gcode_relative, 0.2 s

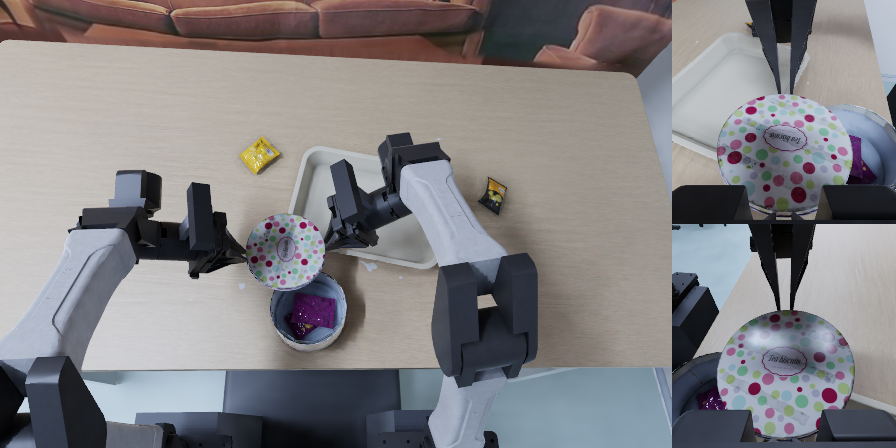R 338 -45 109, -18 83 -53, 98 18 -6, 12. L 312 112 118, 15 -83 -53, -98 -18 1, 12. Camera 51 -35 838, 41 -2 -91, -1 -100 2

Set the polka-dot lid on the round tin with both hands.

T1 G91 G1 X1.5 Y-7.5 Z0.1 A0.0 B0.1 C-1.0 S12.8
T2 G91 G1 X3.6 Y-5.9 Z-0.5 A0.3 B0.1 C-1.1 S12.0
